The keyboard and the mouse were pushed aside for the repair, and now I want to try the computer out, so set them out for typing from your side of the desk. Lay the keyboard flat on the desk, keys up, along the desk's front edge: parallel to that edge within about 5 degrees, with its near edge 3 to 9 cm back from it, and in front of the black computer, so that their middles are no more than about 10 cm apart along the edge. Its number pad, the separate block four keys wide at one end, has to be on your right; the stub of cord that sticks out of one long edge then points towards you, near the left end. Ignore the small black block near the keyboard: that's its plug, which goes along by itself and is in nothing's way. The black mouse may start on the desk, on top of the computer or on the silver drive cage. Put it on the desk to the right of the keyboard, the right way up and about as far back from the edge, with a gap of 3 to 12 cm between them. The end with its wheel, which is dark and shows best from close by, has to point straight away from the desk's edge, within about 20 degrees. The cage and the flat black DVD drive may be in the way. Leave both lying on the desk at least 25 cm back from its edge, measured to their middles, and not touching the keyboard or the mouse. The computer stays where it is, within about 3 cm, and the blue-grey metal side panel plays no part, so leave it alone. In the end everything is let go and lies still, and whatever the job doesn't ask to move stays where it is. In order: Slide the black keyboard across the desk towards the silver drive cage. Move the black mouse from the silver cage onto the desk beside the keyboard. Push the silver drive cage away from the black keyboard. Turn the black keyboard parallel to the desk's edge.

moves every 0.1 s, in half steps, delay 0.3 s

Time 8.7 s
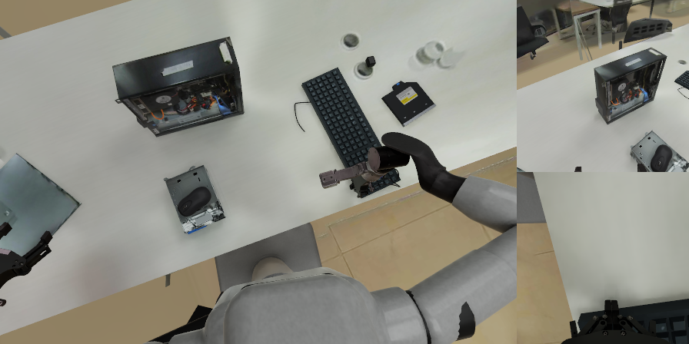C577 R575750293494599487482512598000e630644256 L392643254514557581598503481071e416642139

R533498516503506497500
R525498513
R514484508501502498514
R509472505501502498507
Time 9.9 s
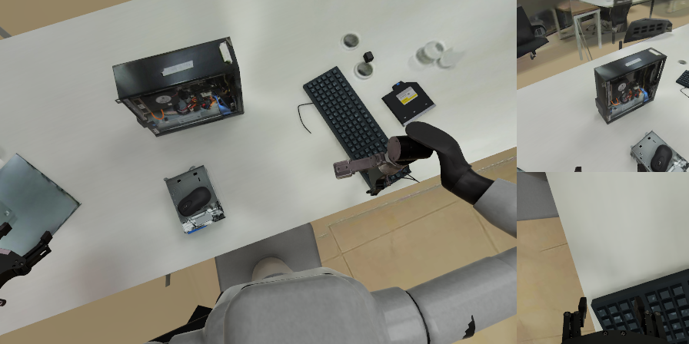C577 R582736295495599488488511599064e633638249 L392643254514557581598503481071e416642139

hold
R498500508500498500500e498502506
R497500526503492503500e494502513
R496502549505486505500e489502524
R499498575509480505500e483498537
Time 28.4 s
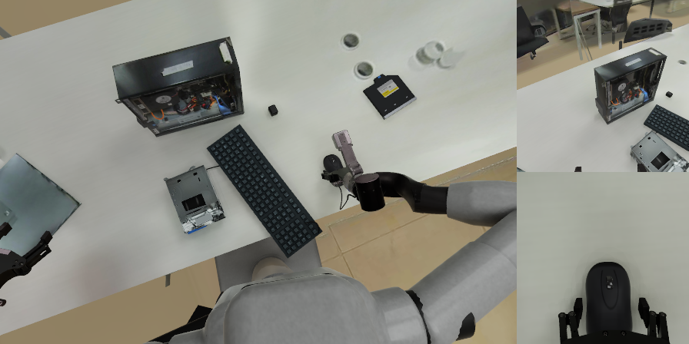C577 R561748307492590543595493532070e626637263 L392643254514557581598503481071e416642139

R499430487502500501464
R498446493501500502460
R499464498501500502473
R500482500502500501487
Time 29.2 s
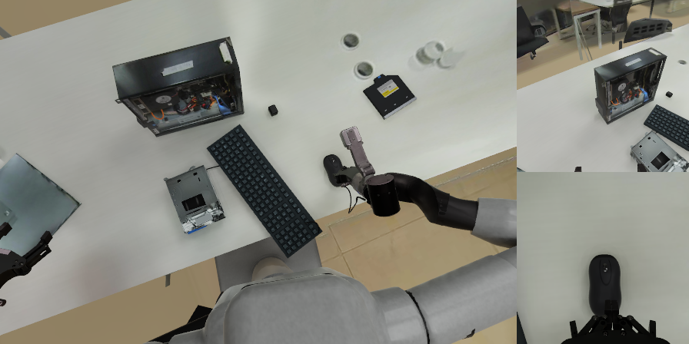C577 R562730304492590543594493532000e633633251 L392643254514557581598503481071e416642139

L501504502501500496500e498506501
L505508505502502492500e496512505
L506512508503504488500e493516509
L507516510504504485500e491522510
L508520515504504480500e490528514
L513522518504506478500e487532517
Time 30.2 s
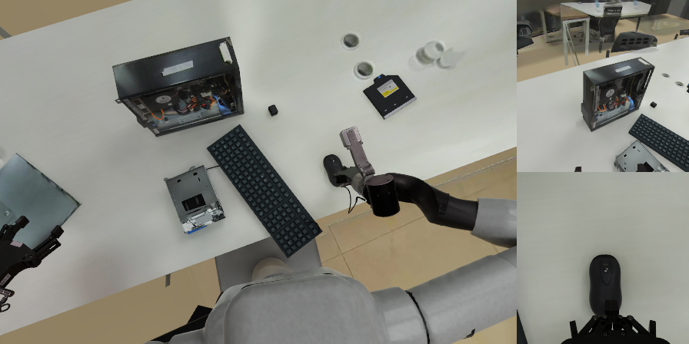C577 R562730304492590543594493532000e633633251 L395649257527551582596487477071e414649142

L538528536502516470500e479538538
L543526539502516470500e478538540
L547526540502518471500e479538544
L552526542499520473500e476536547
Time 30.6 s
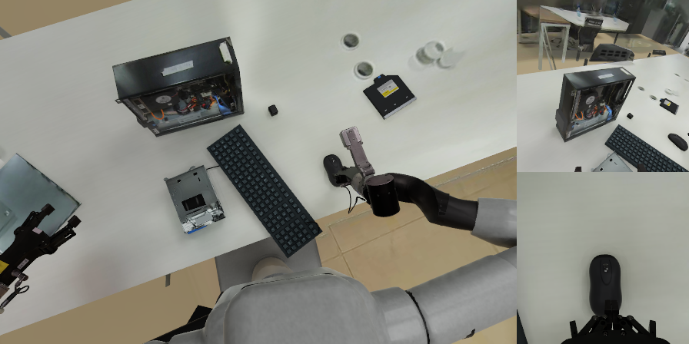C577 R562730304492590543594493532000e633633251 L401655263544541580589468468071e410657148

L557526541498522472500e475530551
L561524540496524472500e474526553
L564522539495524476500e475524557
L566522538493526479500e475518557
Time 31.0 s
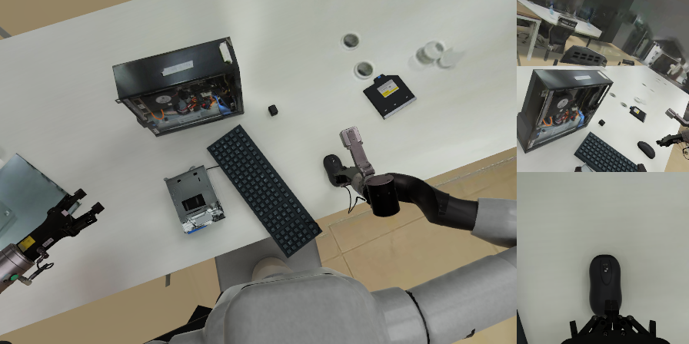C577 R562730304492590543594493532000e633633251 L411661271562530573575451457071e406664157

L567520534491526479500e475512559
L565522529488526482500e475508557
L562524524487524486500e478504556
L558524523486524490500e478498554
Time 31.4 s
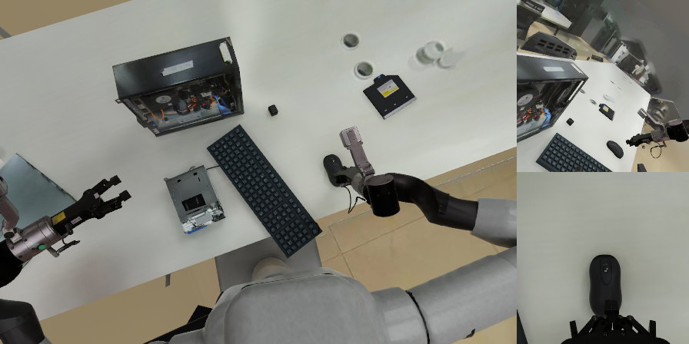C577 R562730304492590543594493532000e633633251 L425666279578521559557436448071e401668168

L555526518486522492500e478492554
L548526514485520494500e479488550
L541530508485520496500e481486546
L534530505482518497500e481482545
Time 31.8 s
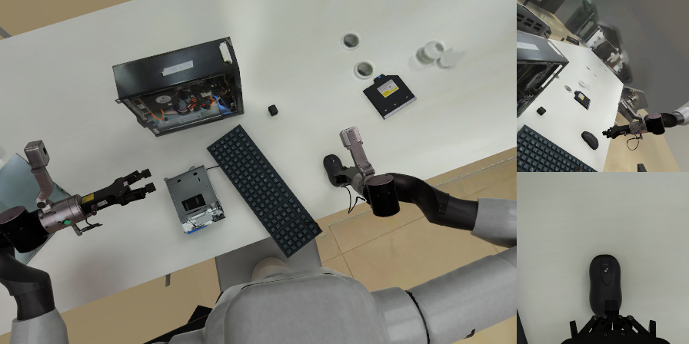C577 R562730304492590543594493532000e633633251 L438671283589518542540426446071e396668179

L528532504481516501500e482478541
L520530502482514503500e483476537
L513530499482510503500e485476531
L507530498482508503500e486476527
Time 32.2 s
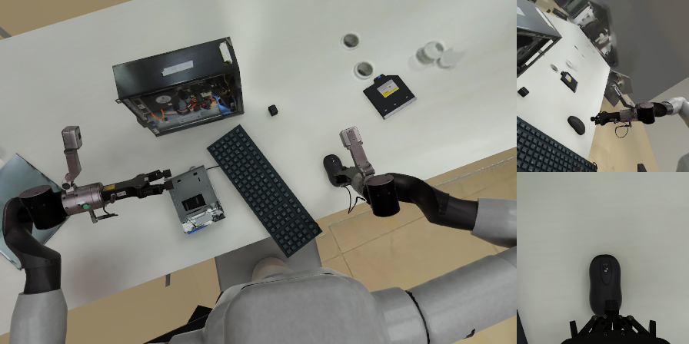C577 R562730304492590543594493532000e633633251 L445677285594519529531419450071e393666187

L501532496484508506500e488474526
L495530496484506506500e490474522
L491528495484504506500e491476518
L489526495486502504500e492478514
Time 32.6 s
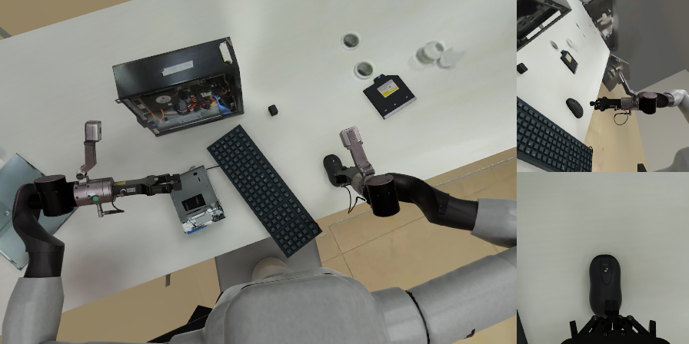C577 R562730304492590543594493532000e633633251 L449684284596524517529413459071e389661194

L487522494488500505500e493478510
L485520494488500505500e493480509
L485518496490500505500e495484509
L487514496493500504500e496486507
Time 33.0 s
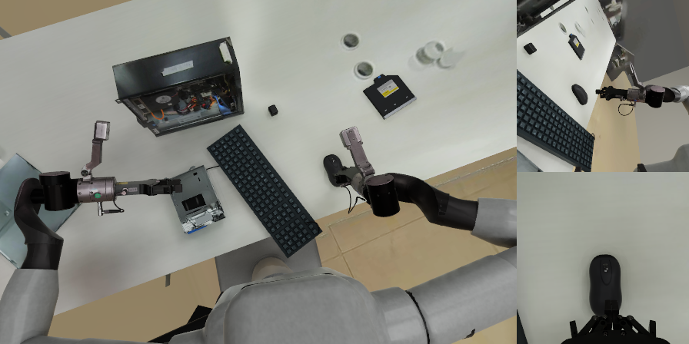C577 R562730304492590543594493532000e633633251 L448690283595529512531411468071e387656198

L488510497493500504500e496490505
L490508499495500503500e497492503
L494504500e499496502
L496502501e500498500
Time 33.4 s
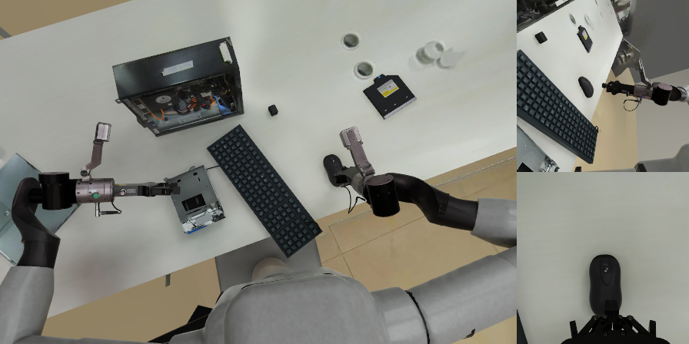C577 R562730304492590543594493532000e633633251 L445693281594532509534410474071e386653199

hold
hold
hold
hold
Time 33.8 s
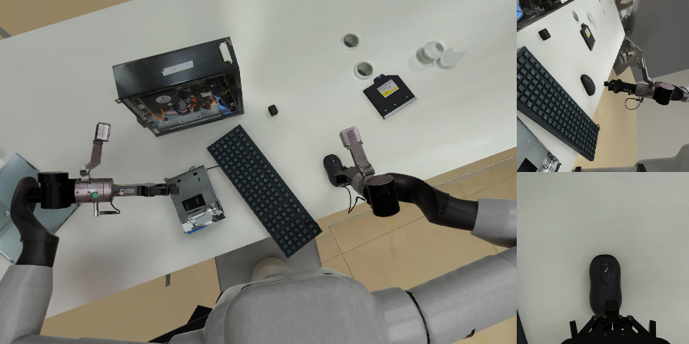C577 R562730304492590543594493532000e633633251 L444694281594533509534409475071e386652200

L504504501e499500502
L518512501501504504500e501504511
L541522501504512507500e504508524
L566530502505520510500e506512539
L582536503508524515500e509510550
L593538502513528520500e510506559
L598540499514532523500e513500570
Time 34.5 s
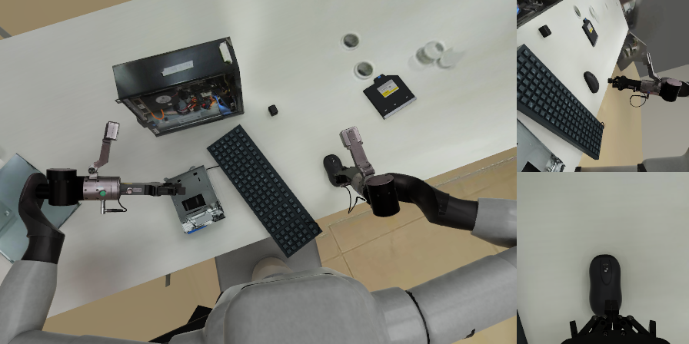C577 R562730304492590543594493532000e633633251 L449698282593537505537411472071e387653203

L597542494518536526500e517490580
L590544492520538531500e520480585
L577544491524540534500e521468585
L561544490527540537500e526456584
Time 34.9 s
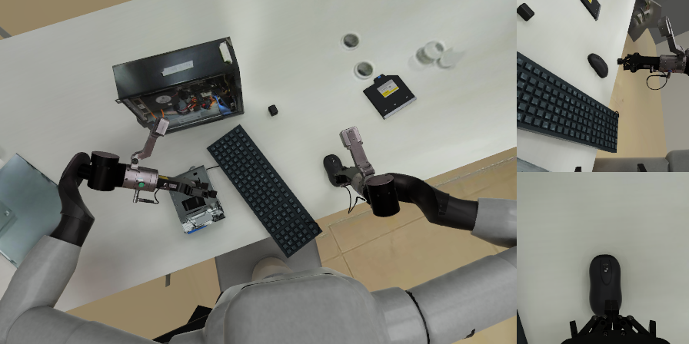C577 R562730304492590543594493532000e633633251 L467708282585552491544421457071e389654215

L538544492528538541500e527446579
L518542495528536541500e530440571
L500538500526532539500e531436561
L482532503525528536500e529436550
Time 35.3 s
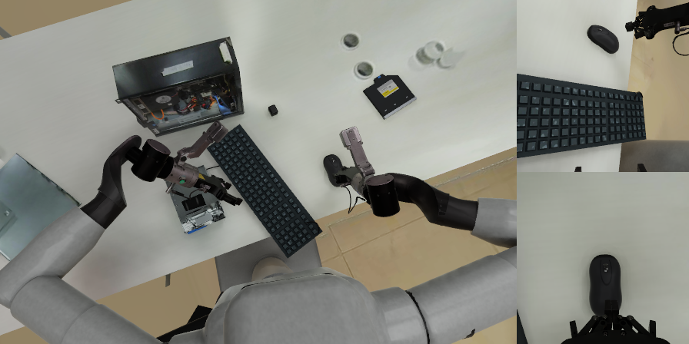C577 R562730304492590543594493532000e633633251 L480717281568572483547440435071e393648230

L473524507522524533500e526440539
L471518508519518528500e525448530
L474510509515514521500e519460520
L484504504507508512500e511476512
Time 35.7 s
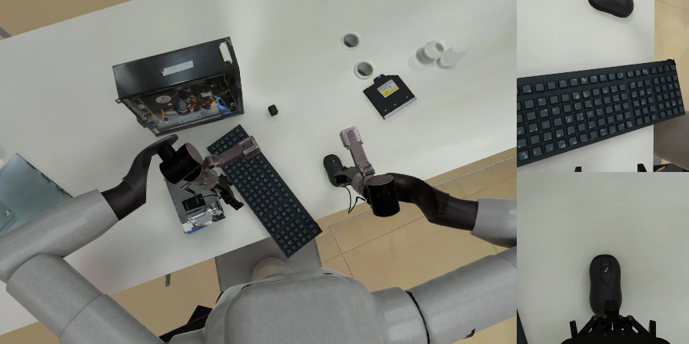C577 R562730304492590543594493532000e633633251 L479726282538592487543471415071e399635243

L496502501503504505500e505490505
hold
L503500497
hold
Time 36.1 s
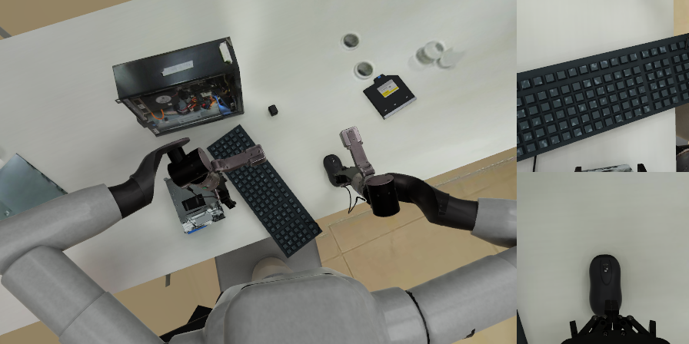C577 R562730304492590543594493532000e633633251 L474728284525597493539483410071e402628247

hold
hold
hold
hold
L500510500
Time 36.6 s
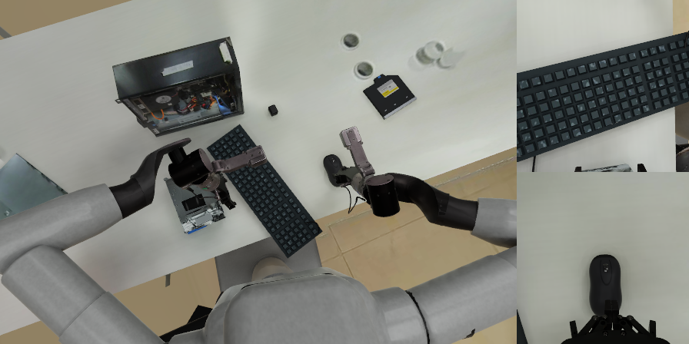C577 R562730304492590543594493532000e633633251 L474729284524597493539484409071e402628247

L500520500
L499530498
L497532497
L497532497
L498532499e511504512
L498526499e509500511
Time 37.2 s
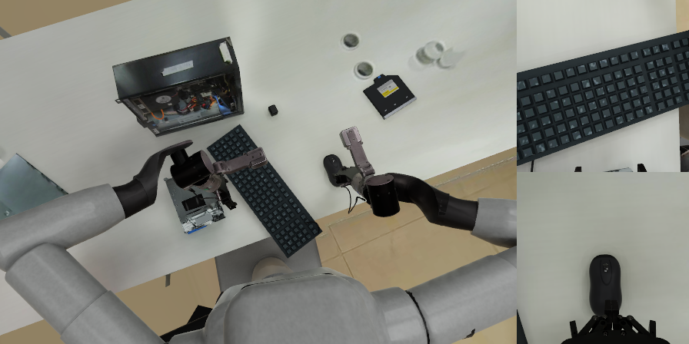C577 R562730304492590543594493532000e633633251 L475732284524597493538484409071e403629248

L494526498
L496528501
L495532496
L495532496
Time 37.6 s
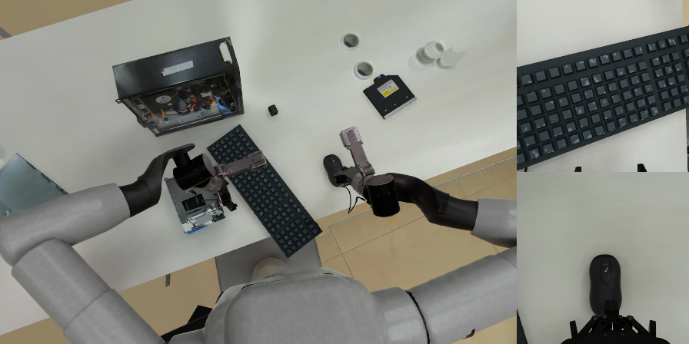C577 R562730304492590543594493532000e633633251 L475738283524597493538484409071e404631249

L495524496
L490520493
L482520491500502500500
L481516493
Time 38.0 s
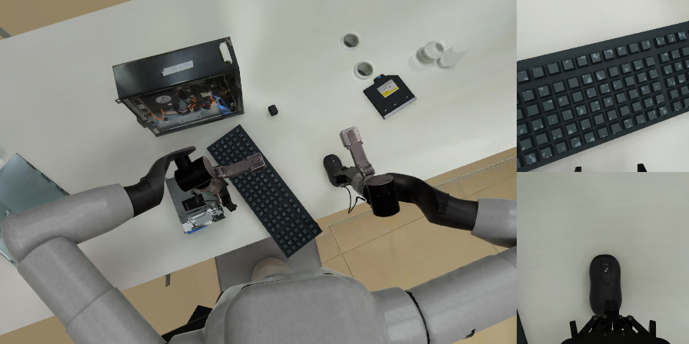C577 R562730304492590543594493532000e633633251 L474742283524597493538484409071e405633250

L479508488498504499500
L475504485500508500500
L471502484500508500500
L479500486
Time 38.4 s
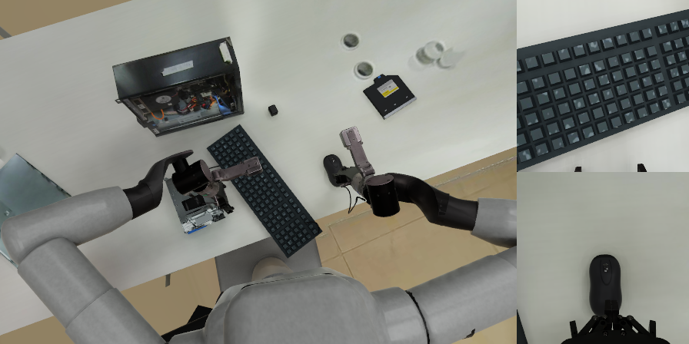C577 R562730304492590543594493532000e633633251 L471746282524597493536484408071e404634249

L477502485500506500500e483504480
L476500483502512501500e479504477
L474502480501512498500
L475502478501512498500
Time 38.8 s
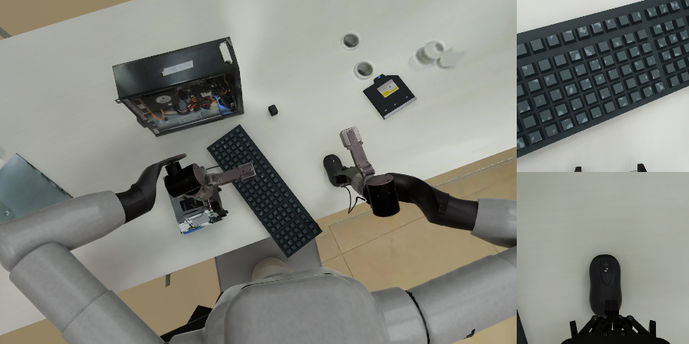C577 R562730304492590543594493532000e633633251 L467746279524597492531484406071e402632247

L477502485500508500500
L477500487500508500500
L473500486500510500500e480508474
L470500483502510501500e478512469
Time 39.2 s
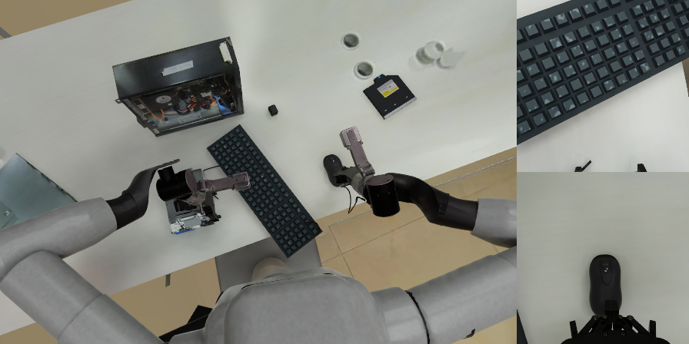C577 R562730304492590543594493532000e633633251 L463746276525597491522485404071e399632243

L476502483501508498500
L482502484500508500500
L474502488500508500500
L472500488501510498500e483508472
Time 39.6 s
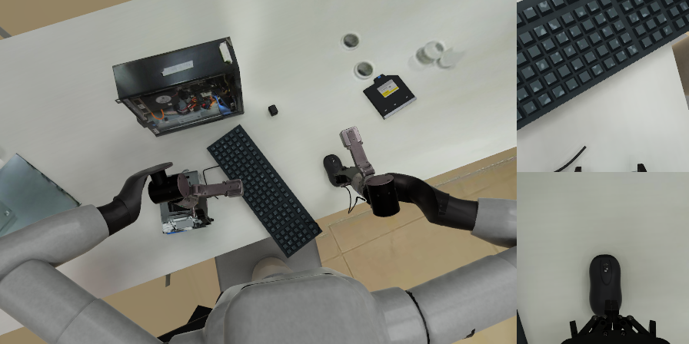C577 R562730304492590543594493532000e633633251 L458746273524597490514487402071e395632238

L468500489502510501500e481512465
L472502488502510499500
L480502488501508498500
L474502488500508500500
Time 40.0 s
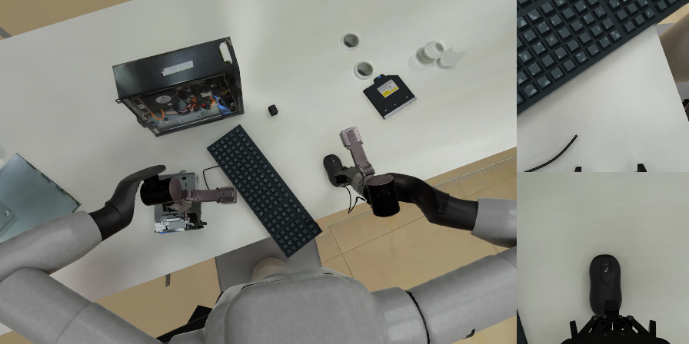C577 R562730304492590543594493532000e633633251 L453746271524597489506488401071e393632235

L471500492502510501500
L467500491502510501500e485512466
L467500491502512501500e484516462
L477502491502506499500
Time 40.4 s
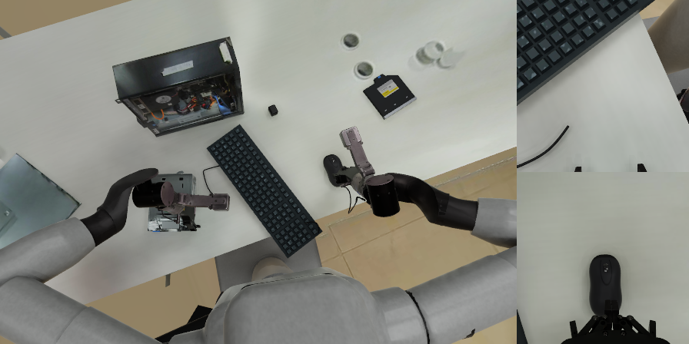C577 R562730304492590543594493532000e633633251 L449746269524596489499489401071e391632231

L477502493502506499500
L473502492502510499500
L466502495502512501500
L464500496502510501500
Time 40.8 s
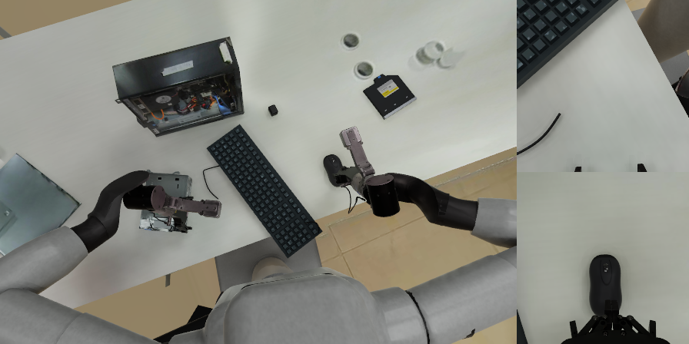C577 R562730304492590543594493532000e633633251 L443745267523597489490491401071e388633225

L470500498502506501500e491510473
L470502498502506501500e491514473
L471502498502508499500
L465502498504510499500
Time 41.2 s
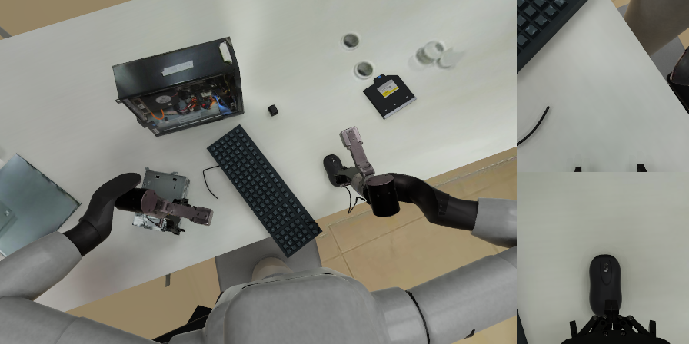C577 R562730304492590543594493532000e633633251 L438745266523597488481493402071e387633221

L463502500504510501500
L469502499502506501500
L471500500502506501500
L466500501504510501500
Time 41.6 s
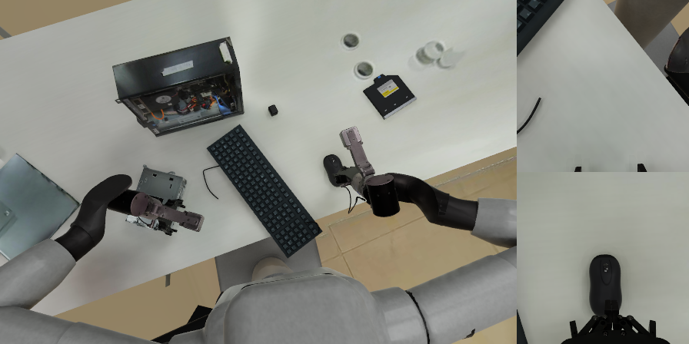C577 R562730304492590543594493532000e633633251 L433745265523597489473496404071e386634217

L462502502504510501500
L462502502504508501500
L468502503503506503500e497508482
L470500504503506503500e496508484
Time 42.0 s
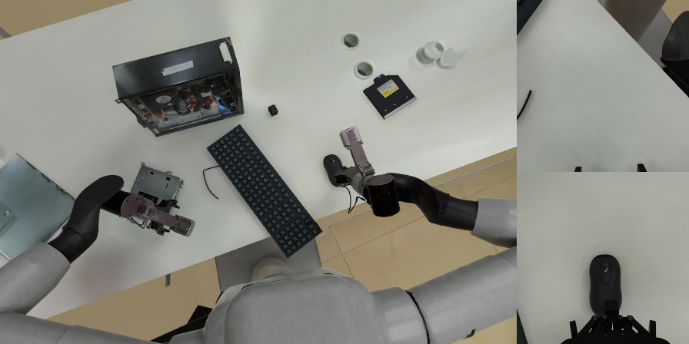C577 R562730304492590543594493532000e633633251 L428745265523597490466498406071e385634214

L470502504504506501500
L465502505504508501500
L463502506504508501500
L471500506
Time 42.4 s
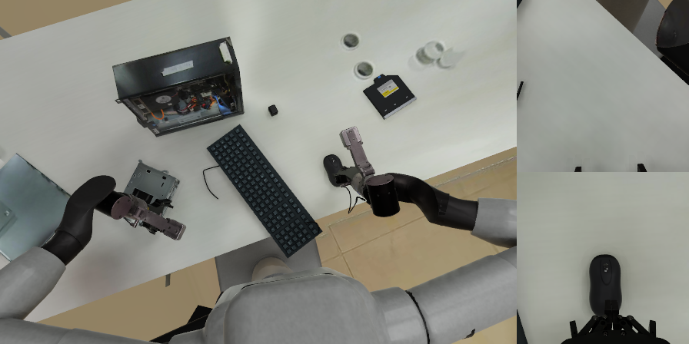C577 R562730304492590543594493532000e633633251 L423745266522597491460500409071e385634212

L471500508504504501500
L466502509504506501500
L462502510503506503500
L464500510503506503500
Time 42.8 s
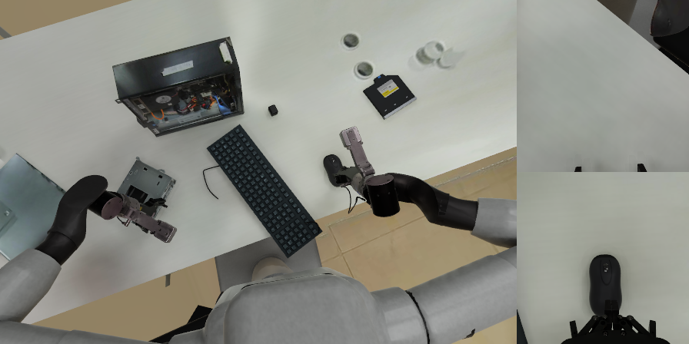C577 R562730304492590543594493532000e633633251 L418745267521597492454503411071e385634211

L473500509
L473502509505502504500
L468502512507504504500
L466500511505504504500
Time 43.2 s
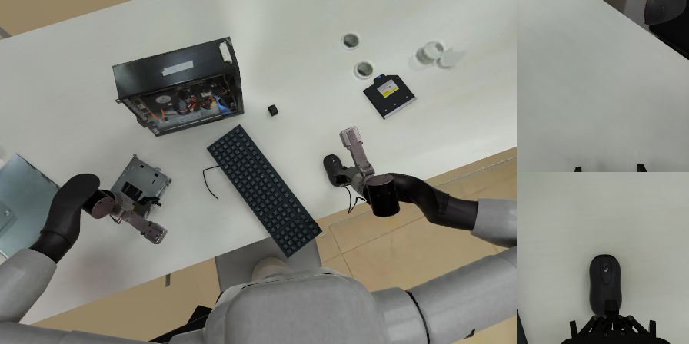C577 R562730304492590543594493532000e633633251 L412745268521598493449504414071e384634210

L468500512505502504500
L473498509
L477494506503500503500
L486476504503500503491
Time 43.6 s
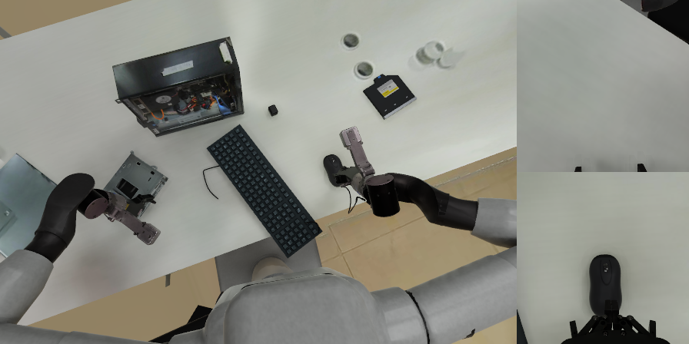C577 R562730304492590543594493532000e633633251 L407745270519598496446507416071e384634209

L496460501501500502491
L506440500502500501460
L509426498502500499460
L508436500502498499460
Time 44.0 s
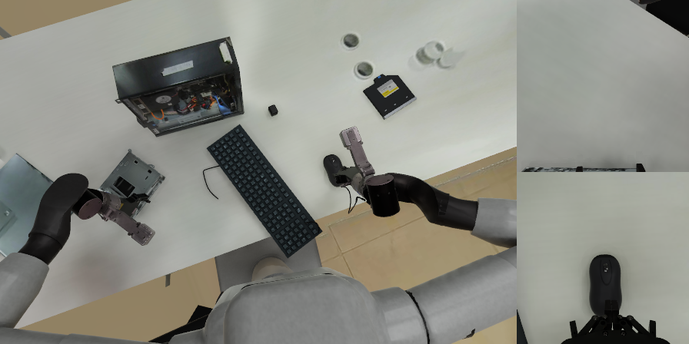C577 R562730304492590543594493532000e633633251 L404742271517599497445507417066e384633207

L506452502502498501469
L502476501502500501481
L501492502502500501495
hold
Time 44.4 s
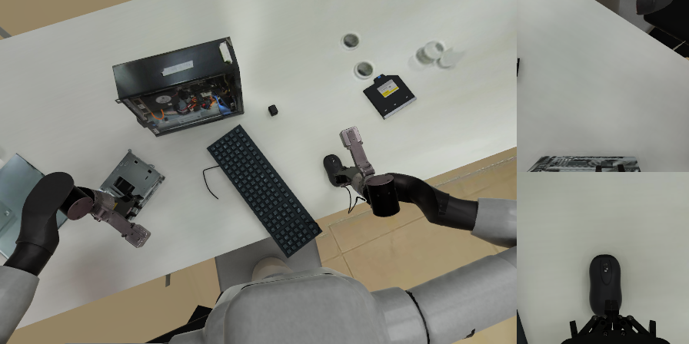C577 R562730304492590543594493532000e633633251 L406730270517599497445507417013e384632201

hold
hold
hold
L500498506500498500500e501500504
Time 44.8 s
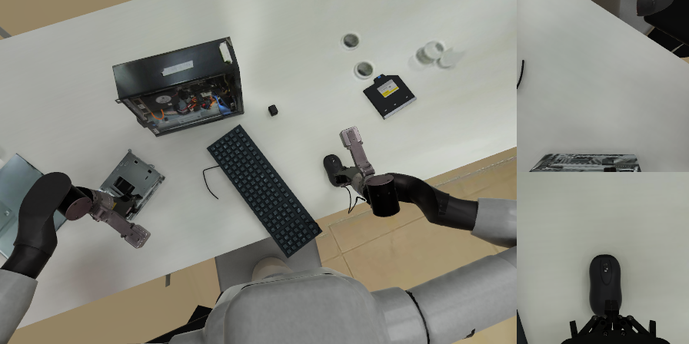C577 R562730304492590543594493532000e633633251 L406728270517599498445508417000e384631199

L508496523502494499500e501498517
L520496545503486497500e503496534
L533494568504480495500e504496553
L546494586506476493500e508498567
L559494598504472493500e513498579
L574494606502468492500e522502591
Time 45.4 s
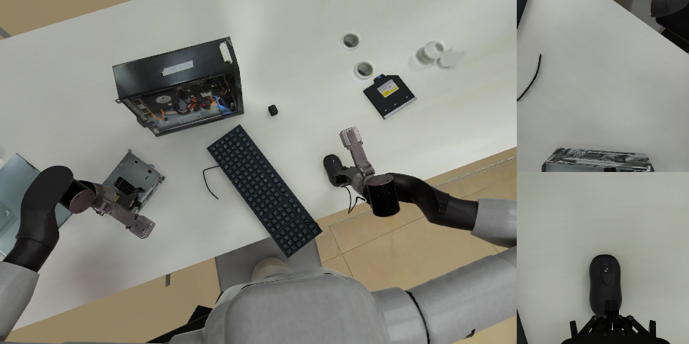C577 R562730304492590543594493532000e633633251 L408727275518598500450509414000e384631203

L589494611503466490500e529506596
L605498607499464489500e538510598
L618502598495462488500e548514601
L631504587493462488500e557520599
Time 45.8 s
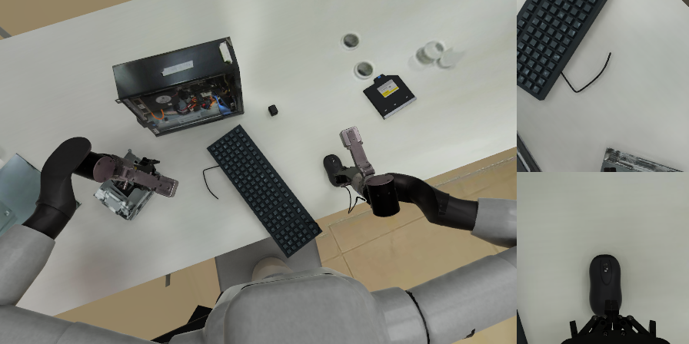C577 R562730304492590543594493532000e633633251 L421725295522597508471515405000e386631219

L638508569489464488500e565524593
L645510547482466489500e571528587
L646512527478468490500e576530578
L645512508476472491500e578530568
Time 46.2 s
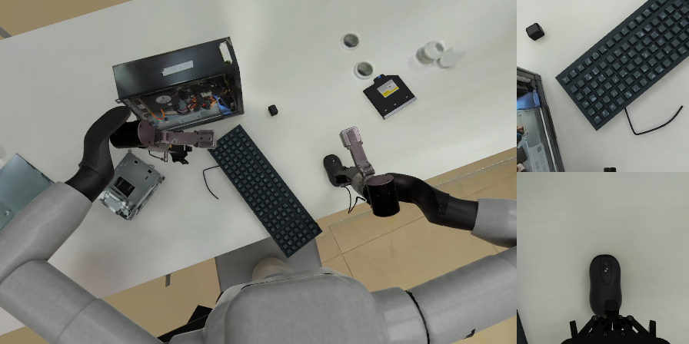C577 R562730304492590543594493532000e633633251 L448725317528595513505512401000e398634241

L638510491475476493500e575530557
L627508478475480493500e570528545
L611506469476484495500e563524535
L590506469478488496500e555520526
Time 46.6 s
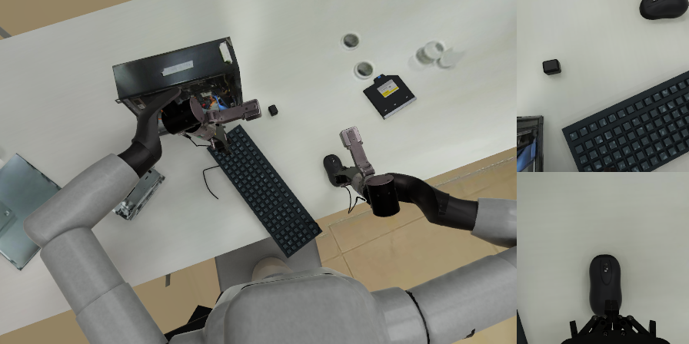C577 R562730304492590543594493532000e633633251 L474726322532595506526497404000e411639255

L567502476484492498500e541516518
L535502485490496499500e524510509
L514502494e510504503
L502504499
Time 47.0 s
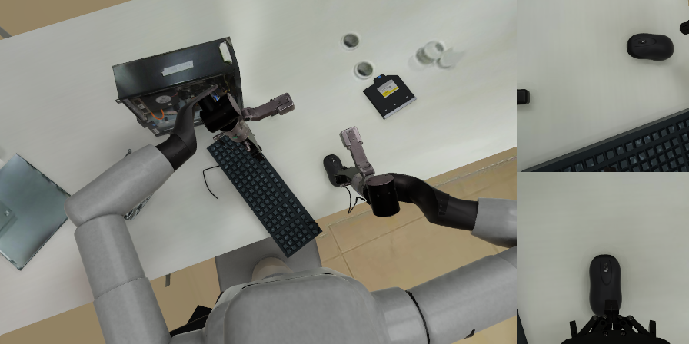C577 R562730304492590543594493532000e633633251 L498727316536593493538479410000e424643263

hold
hold
hold
hold
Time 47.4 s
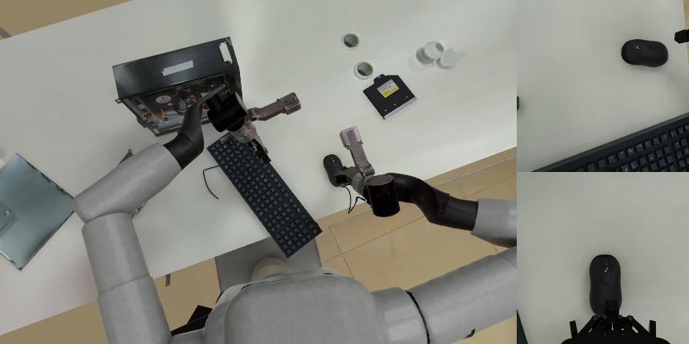C577 R562730304492590543594493532000e633633252 L501727315536593491539476411000e427644264

hold
R496500499498498499500e498500506
R480504498497490497500e490500520
R460508495495478495500e480502542
R439512489491466493500e468502560
R420514481490458493500e456502573
R405516475490452493500e441506583
R394518462488448490500e427510587
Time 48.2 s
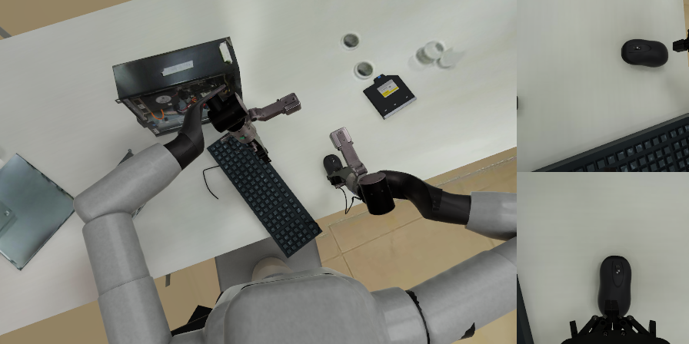C577 R556731303490591539590491543000e629633257 L502727315536593491539476411000e427644264

R390516450486444490500e414512590
R385512436486440490500e403514585
R388510426486440490500e393518576
R389508414486440492500e386520565
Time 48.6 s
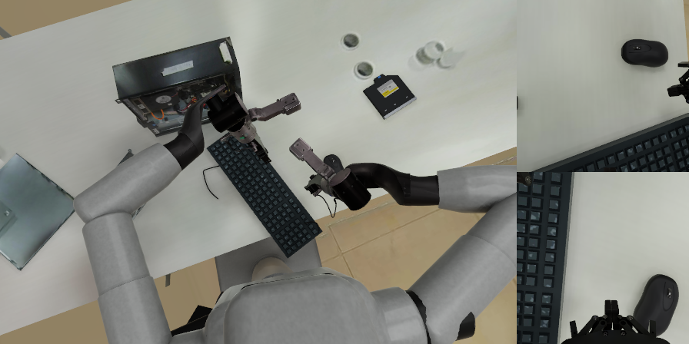C577 R539734297485595529573491568000e619634272 L502727315536593491539476411000e427644264

R399504409488442492500e385520552
R410498406488446490500e387520540
R423496407490452491500e392520527
R434494417491460495500e406518517
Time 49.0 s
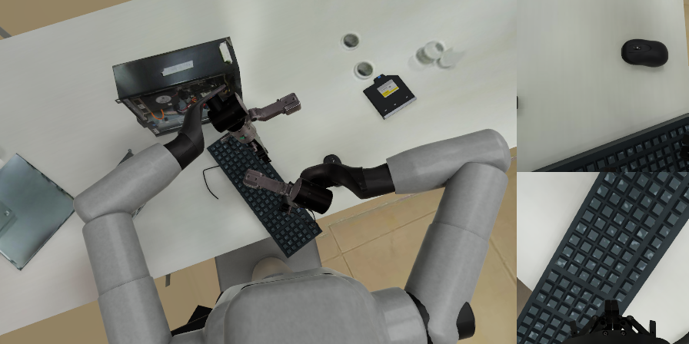C577 R514736280483598510531496595000e595638288 L502727315536593490539476411000e427644264

R452494428491466495500e424514510
R465494446495474496500e443510504
R478496467499486498500e465508500
R492498485e485504500
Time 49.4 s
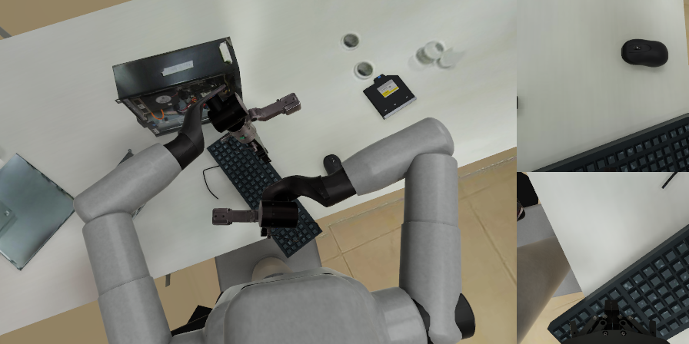C577 R501735264487599499501501600000e577641294 L501727315536593490539476411000e427644264

hold
hold
hold
hold
